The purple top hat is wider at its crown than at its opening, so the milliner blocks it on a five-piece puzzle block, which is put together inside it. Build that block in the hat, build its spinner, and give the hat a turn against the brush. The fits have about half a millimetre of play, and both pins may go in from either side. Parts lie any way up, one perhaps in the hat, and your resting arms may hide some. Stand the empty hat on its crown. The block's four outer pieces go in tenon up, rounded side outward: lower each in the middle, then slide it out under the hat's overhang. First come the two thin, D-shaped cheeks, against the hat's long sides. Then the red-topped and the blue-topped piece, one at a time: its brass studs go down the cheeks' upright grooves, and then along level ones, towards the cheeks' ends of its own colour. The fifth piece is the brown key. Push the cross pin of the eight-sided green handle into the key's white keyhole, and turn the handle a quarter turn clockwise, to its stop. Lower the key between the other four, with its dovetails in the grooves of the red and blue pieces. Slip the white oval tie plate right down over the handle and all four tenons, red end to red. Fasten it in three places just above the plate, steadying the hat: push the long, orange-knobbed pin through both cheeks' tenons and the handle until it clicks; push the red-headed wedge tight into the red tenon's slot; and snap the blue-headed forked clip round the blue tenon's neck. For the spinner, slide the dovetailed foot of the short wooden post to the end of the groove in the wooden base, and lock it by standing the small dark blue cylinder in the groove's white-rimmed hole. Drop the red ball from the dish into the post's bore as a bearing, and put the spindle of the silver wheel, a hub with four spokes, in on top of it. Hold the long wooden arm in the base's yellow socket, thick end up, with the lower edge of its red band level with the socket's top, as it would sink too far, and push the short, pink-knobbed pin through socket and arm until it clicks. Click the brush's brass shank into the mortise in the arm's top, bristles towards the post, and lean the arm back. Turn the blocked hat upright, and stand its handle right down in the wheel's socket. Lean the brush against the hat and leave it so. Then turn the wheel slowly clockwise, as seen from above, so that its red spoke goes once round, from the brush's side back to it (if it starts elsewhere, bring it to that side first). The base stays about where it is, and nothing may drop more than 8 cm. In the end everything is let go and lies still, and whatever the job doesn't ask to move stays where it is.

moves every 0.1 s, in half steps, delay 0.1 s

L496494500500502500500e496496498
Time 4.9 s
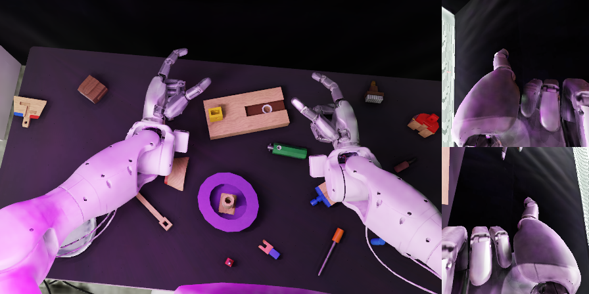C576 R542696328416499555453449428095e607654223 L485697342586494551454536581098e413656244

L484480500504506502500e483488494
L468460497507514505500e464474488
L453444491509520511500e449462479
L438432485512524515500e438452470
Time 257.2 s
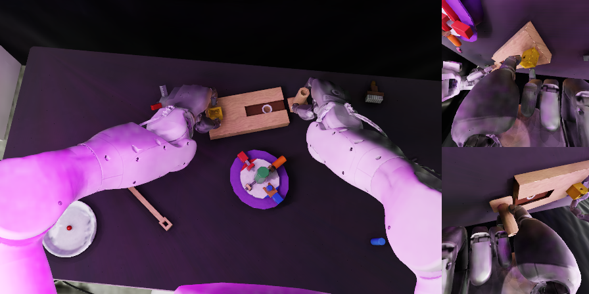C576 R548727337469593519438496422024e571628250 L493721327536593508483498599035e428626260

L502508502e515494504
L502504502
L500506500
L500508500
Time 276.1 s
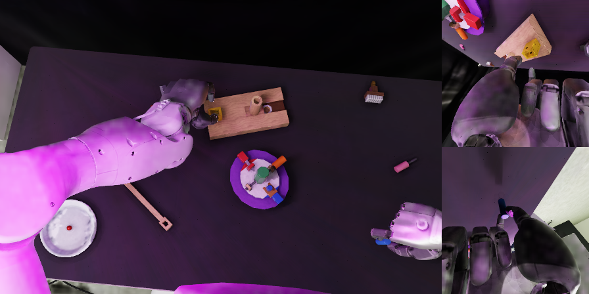C576 R590720250491598485572496431012e617604212 L491713327536593508483498599031e429617259

R500492502
hold
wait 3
R502500514502504498491e496498504
R506498556505512491491e488500521
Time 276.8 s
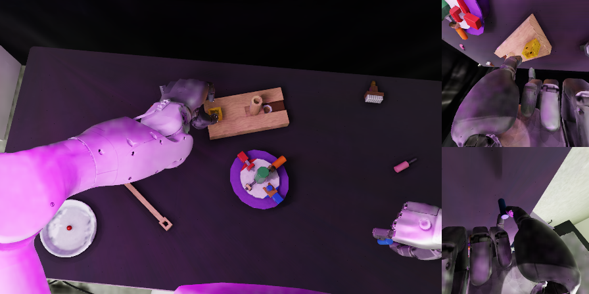C576 R590719250491598485571496430012e617603212 L491713327536593508483498599031e429617259

R506498612513522487491e476502541
R497496659518532484491e464508560
R476490690520540484491e452516574
R446486707523546489491e440526581
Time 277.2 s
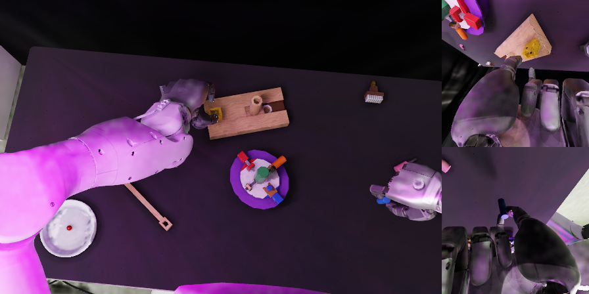C576 R590718278499600497555498416012e611604221 L491713327536593508483498599031e429617259

R412486707524548497491e431538586
R379490686519550504491e422550583
R354498655509552513491e417560573
R340508616502552520491e414568564
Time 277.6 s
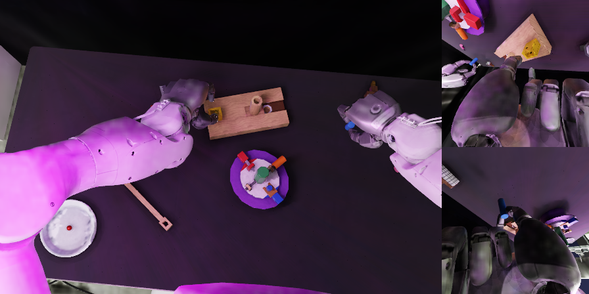C576 R570715320501599511519511402012e596613238 L491713327536593508483498599031e429617259

R339518574493548525491e417568549
R351524538485542526491e423564536
R373526514482536522491e436556523
R403522498484526516491e451542513
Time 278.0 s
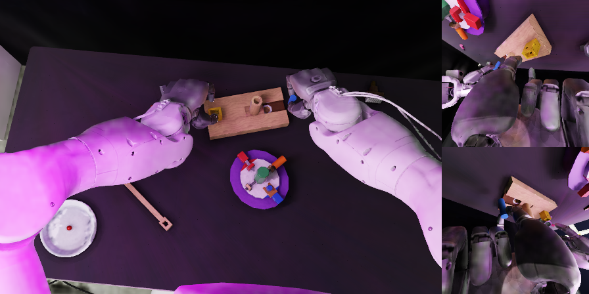C576 R538718334487599507482504402012e580626248 L491713327536593508483498599031e429617259

R443516494489514509491e471524507
R479506496496506504491e488510503
hold
hold
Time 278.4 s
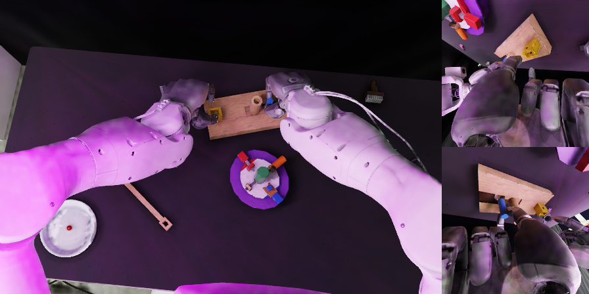C576 R527721334481598502473497404012e574631249 L491713327536593508483498599031e429617259

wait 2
R500504502
R500508502500498500491
R498510500
R500508500
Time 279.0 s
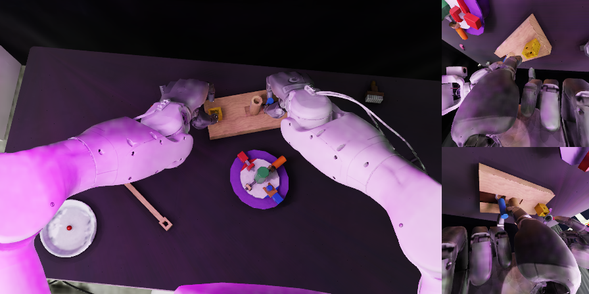C576 R528721334481598502473497404012e574631249 L491713327536593508483498599031e429617259

R498508498
R498508498
R498508500
R498508500
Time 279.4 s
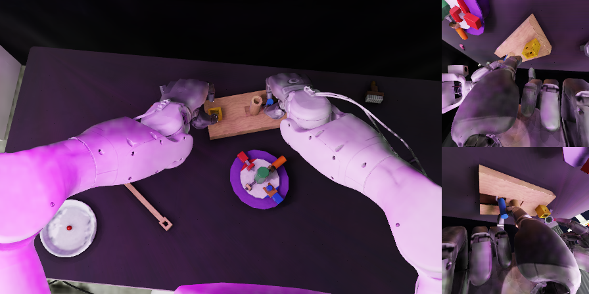C576 R528723334481598502473497404012e573633250 L491713327536593508483498599032e429617259

R498506498
R500506500
R500506500
R498508498
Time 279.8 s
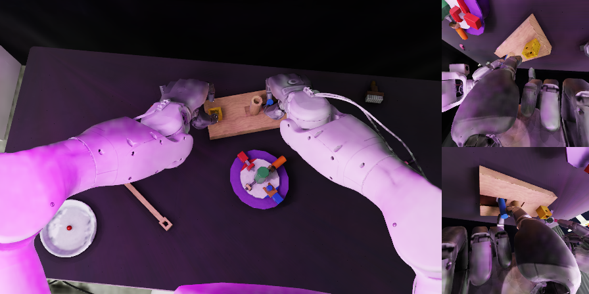C576 R528724334481598502473497404012e573634250 L491713327536593508483498599032e429617259

R498508500
R498508500
R500508498
R500504498
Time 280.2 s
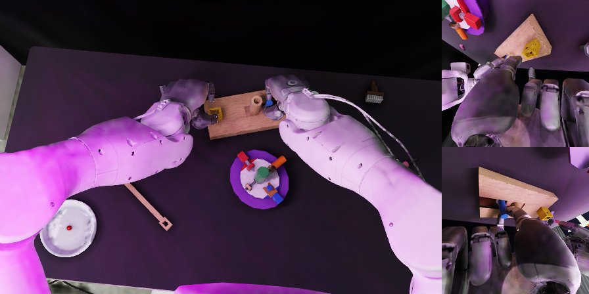C576 R527726334481598502473497404012e572635250 L491713327536593508483498599032e429617259

hold
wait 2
R500504500
R500506500
R498508500
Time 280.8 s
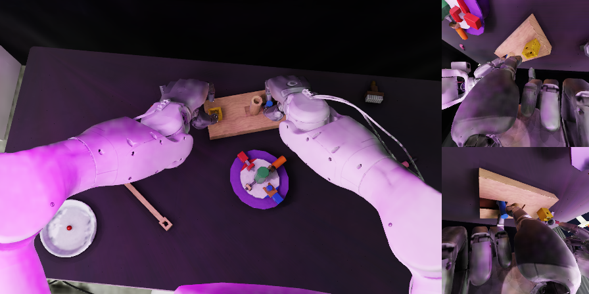C576 R527726334481598502474497404012e572635250 L491713327536593508483498599032e429617259

R498508500
R500504500
hold
hold
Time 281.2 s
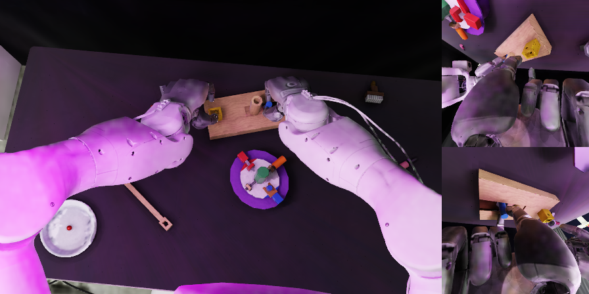C576 R527728334481598502474497404012e572636249 L491713327536593508483498599032e429617259

hold
R500500500498498500518
R500500500498498500518
R500502498500500500513
R500502498
hold
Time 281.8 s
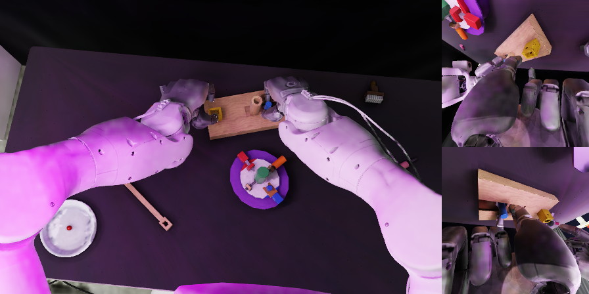C576 R527728334481598501474496403024e572636250 L491713327536593508483498599032e429617259

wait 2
R500488500
R502476500
R502474502
R502476500
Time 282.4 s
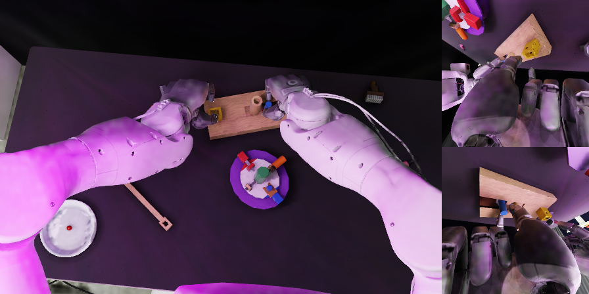C576 R528725334481598501475496403024e573634250 L491713327536593508483498599032e429617259

R502472500
R504470500
R504472500
R502472502
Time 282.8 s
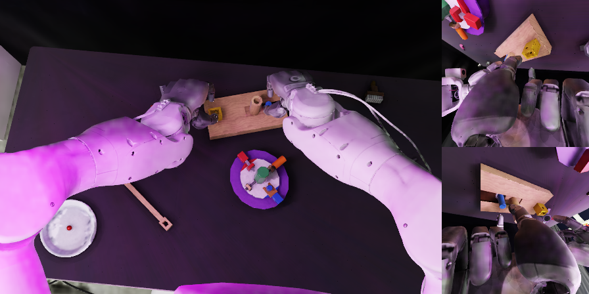C576 R528719334481598501475496403024e575630249 L491713327536593508483498599032e429617259

R500484502
R500496500
hold
hold
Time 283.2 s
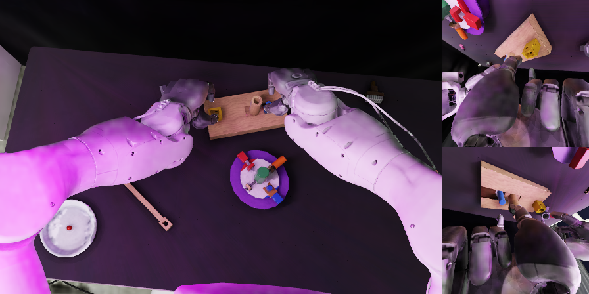C576 R528716334481598501475496403024e576628249 L491713327536593508483498599032e429616259

hold
L488498503502502502500e494496499
L453494511509506505500e481490492
L408490520517510510500e464482484
L369490520522514516500e449476475
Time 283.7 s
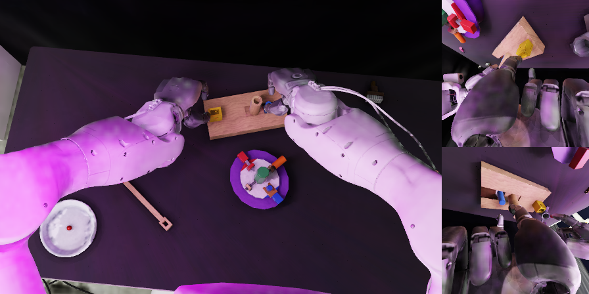C576 R528716334481598501474496403024e576628249 L484712329533594511487493599032e425615258

L340490507520520520500e438472466
L319494483517526524500e429470455
L310504452513530525500e424474446
L314516414504532522500e421480438
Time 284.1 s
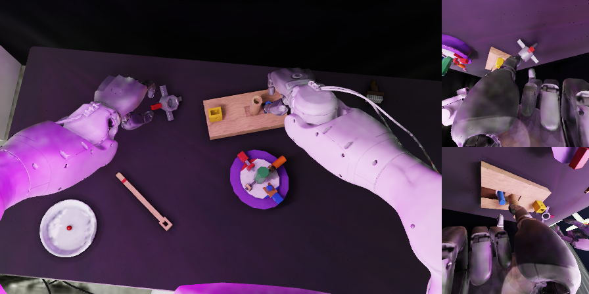C576 R528716334481598501474496403024e576628249 L449711327520596520507479597032e412609250

L328530378496534517500e424486432
L353540347489536513500e430494427
L383548326483536508500e436502428
L417548324480532500500e447510433
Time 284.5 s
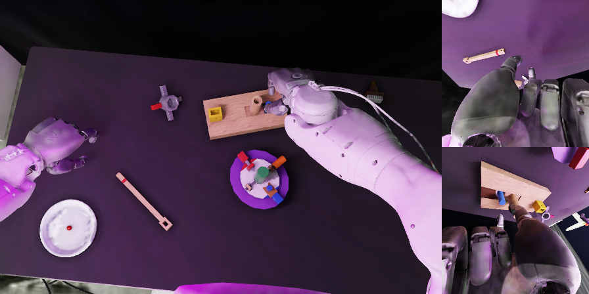C576 R528716334481598501474496403024e576628249 L415719299513599510536486592032e397607236

L445544327479530496500e455514438
L469536348481526494500e466514447
L486526385485518494500e476512462
L495514434491510495500e488508479
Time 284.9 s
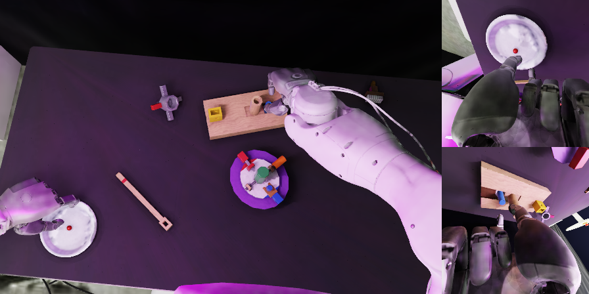C576 R528716334481598501474496403024e576628249 L404728265515599493554498584032e388609224

L500504478e495504492
hold
hold
hold
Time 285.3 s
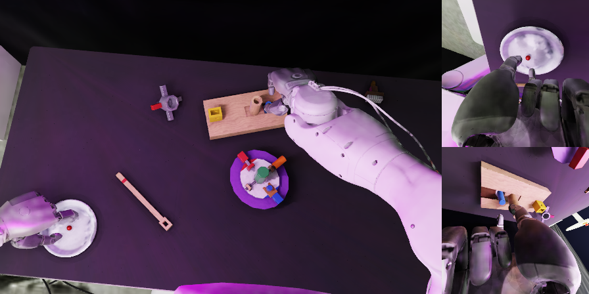C576 R528716334481598501474496403024e576628249 L404729259517598490557499582032e387610222

hold
L500506500500502500493
L502510500500502500493
L502512498
L500510500e485518473
L500508500e485516469
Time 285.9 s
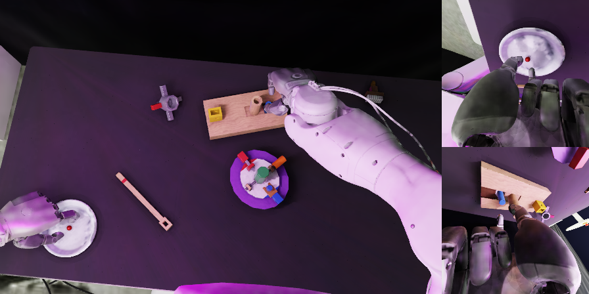C576 R528716334481598501474496403024e576628249 L404731259516598489558499582027e386612221

L502506502
L500506500
L500508500
L500508500
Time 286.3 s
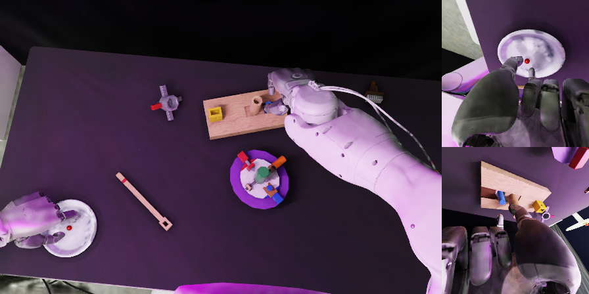C576 R528716334481598501474496403024e576628249 L404732259517598490558499582027e384615218

L500506498
L500506498e492510485
L500508500e492512485
L500508500
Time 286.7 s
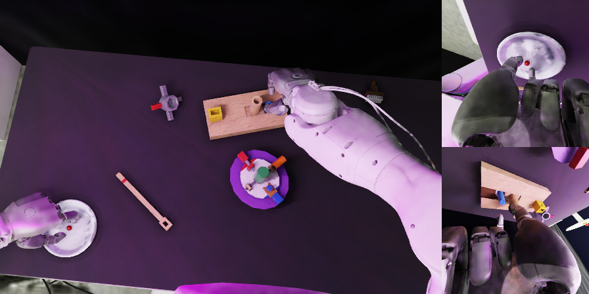C576 R528716334481598501474496403024e576628249 L404733259516598490558499582027e383616216

L500508498
L500506498
L500506500500500500489
L500506500500500500489
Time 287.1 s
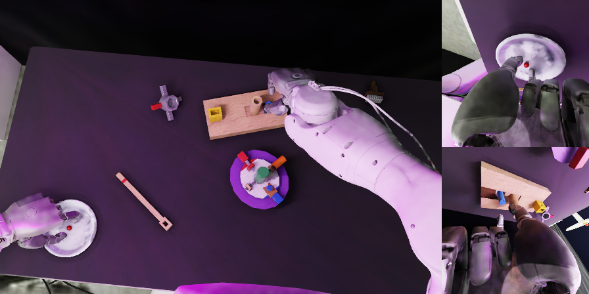C576 R528716334481598501474496403024e576628249 L404735259517598490558499582023e383618215

L500504498
hold
hold
hold
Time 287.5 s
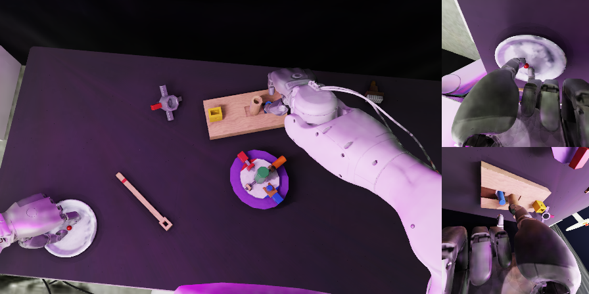C576 R528716334481598501474496403024e576628249 L404735259517598490558499582015e382619215

hold
L500500500500500500495
L500500500500500500495
hold
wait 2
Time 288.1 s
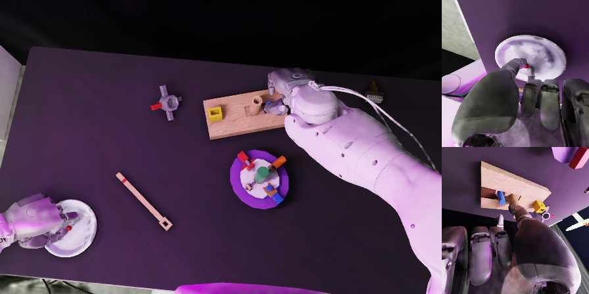C576 R528716334481598501474496403024e576628249 L404735259517598490558499582010e382619215

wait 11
L500500500500500500491
L500500500500500500491
L500500500500500500495
L500500500500500500495
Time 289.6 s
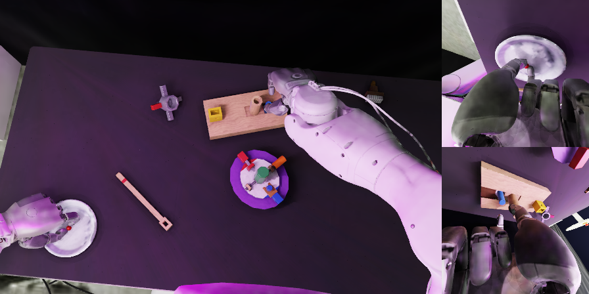C576 R528716334481598501474496403024e577628249 L404735259517598490558499582008e382619215

L500500500500500500495
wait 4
R516500498498504502500e514500497
R551500492495514511500e547504485
R589500484494522519500e579508469
R607494480494528523500e594510458
R601488481496526521500e586508455
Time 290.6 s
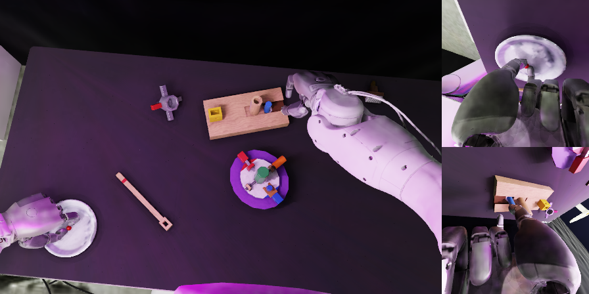C576 R541716331471596501464490407024e587629245 L404735259517598490558499582008e382619215

R569490488498516514500e555506466
R528496495499506506500e521504486
hold
hold
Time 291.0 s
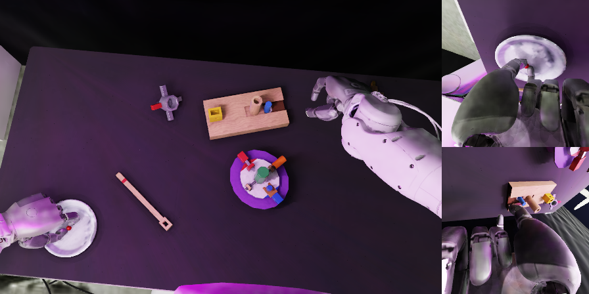C576 R552714329464593503456486411024e597630239 L404735259517598490558499582008e383618215

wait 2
L494476557505494508495e508482517
L485422657514482521495e525448544
L487402672518480522495e529440545
L495446587511492511495e516468520
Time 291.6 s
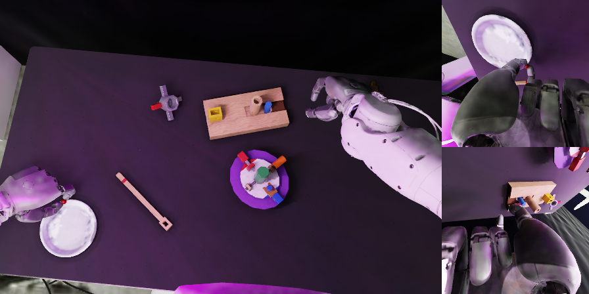C576 R552714329464593503456485411024e597630239 L402723283506600499549498587008e385613220

L500490516
hold
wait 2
L499494512500498502495e503496506
L499482548505494508495e512490521
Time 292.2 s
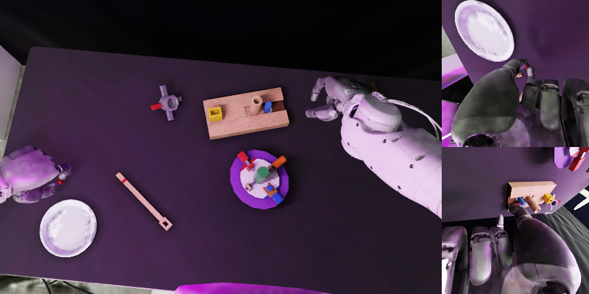C576 R552714329464593503456485411024e597630239 L402721285505600500549497587008e387610223

L504466594511488513495e527484541
L522452630516484514495e541480560
L555442657517484512495e556482574
L599442668519484508495e574490587
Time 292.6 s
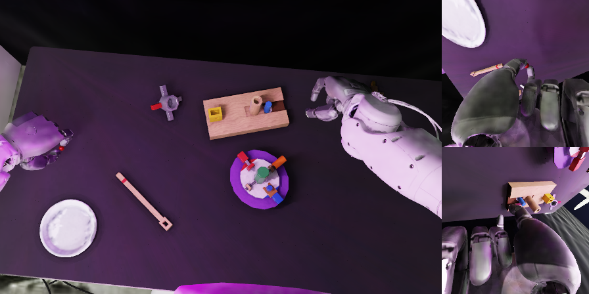C576 R552714329464593503456485411024e597630239 L405713308496599509540493591008e394607232

L648450661518482502495e588502591
L698466637513484495495e600516590
L736486603506486485495e610532583
L760506560498486480495e616546572
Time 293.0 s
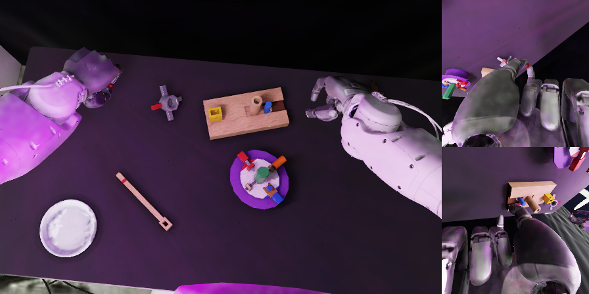C576 R552714329464593503456485411024e597630239 L447703343497598521525480595008e416610251

L765522516487486477495e615554558
L753532479479486476495e609558542
L726534451477488476495e598556528
L682530438476492480495e580546515
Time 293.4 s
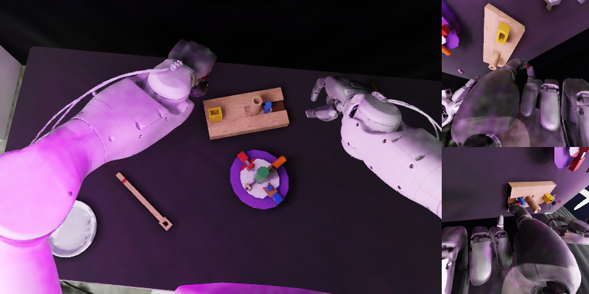C576 R552714329464593503456485411024e597630239 L494707342511599511513488598008e435619261

L635522443478494486495e561536507
L578512461487496493495e534522502
L529506485e512508501
L506502497
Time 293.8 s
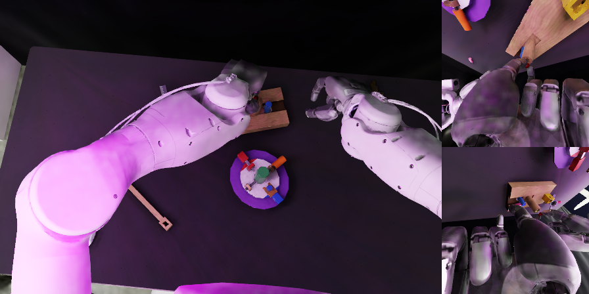C576 R552714329464593503456485411024e597630239 L518711333519598500508499600008e447626263

hold
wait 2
L500504498
L500506498
L500504500
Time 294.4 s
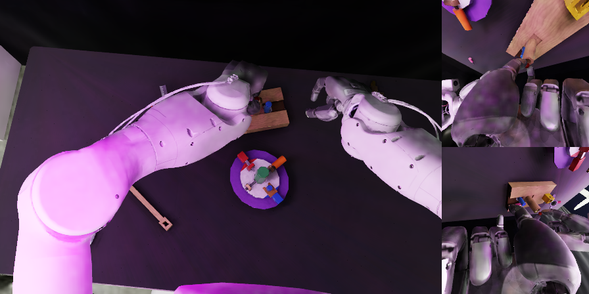C576 R552714329464593503456485411024e597630239 L518711332519598499508499600008e447626263

L500504500
L500506500
L500506500
hold
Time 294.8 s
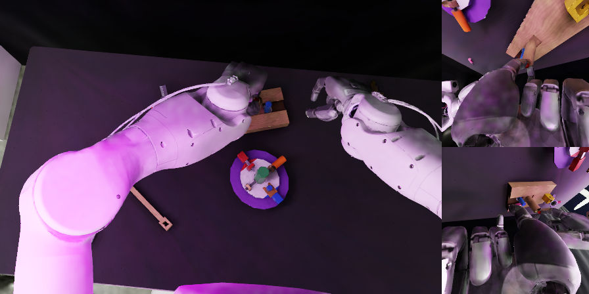C576 R552714329464593503456485411024e597630239 L518713332519598499508499600008e447627263

hold
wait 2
L500500500500500500519
L500500500500500500519
L500500500500500500512
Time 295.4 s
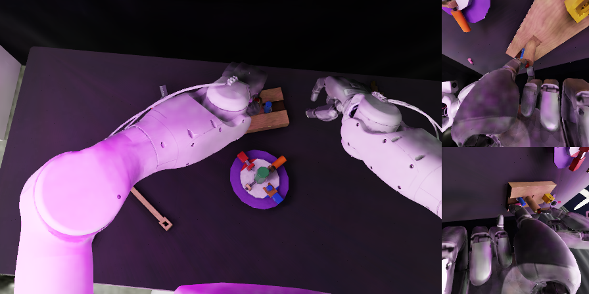C576 R552714329464593503456485411024e597630239 L518713332519598499508499600015e447627263

hold
hold
hold
hold
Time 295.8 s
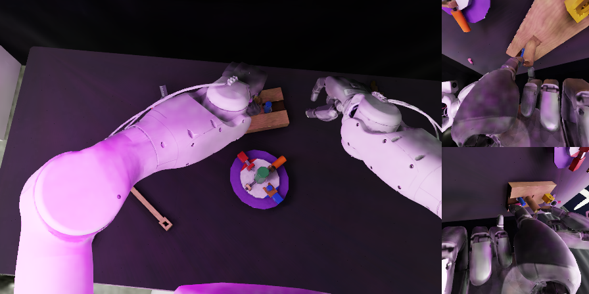C576 R552714329464593503456485411024e597630239 L518713332519598499508499600021e447627263

L498488500
L498476500
L496474502
L496476500
L496474500
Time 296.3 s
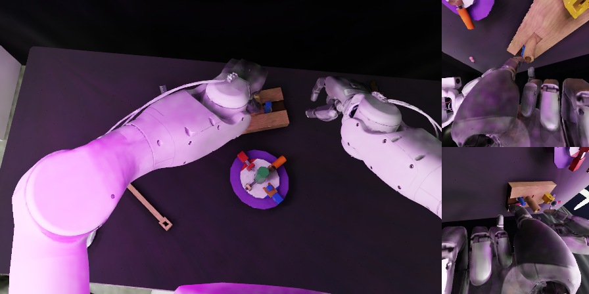C576 R552714329464593503456485411025e597630239 L518709332519598499508499600021e446624263

L496472500
L496470500
L496472502e500472498
L498484502e504478500
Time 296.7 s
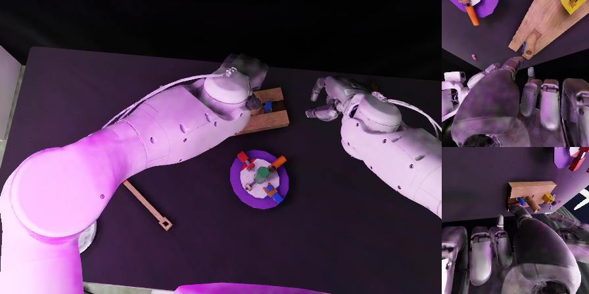C576 R552714329464593503456485411025e597630239 L517702332519598499508499600021e444620263

L502494500
hold
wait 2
L492506499500502504500e498500500
L470524497504506516500e496504500
